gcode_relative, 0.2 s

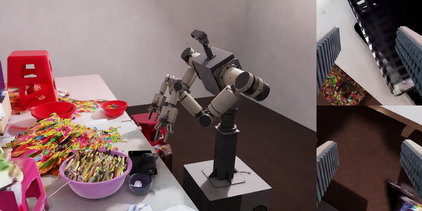R 558 -113 79, 44 26 -86, 51 -86 0, 50. L 657 392 175, 45 42 -79, 68 -74 0, 45. Base. Camera 1101 1774 898, -28 -90 -34, -95 30 0

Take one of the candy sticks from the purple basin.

T1 G91 G1 X0.0 Y0.0 Z0.0 A0.0 B0.0 C0.0 S48.9
T2 G91 G1 X0.0 Y0.0 Z0.0 A0.0 B0.0 C0.0 S44.1
M100 (base) 9.4 -1.6 0.0
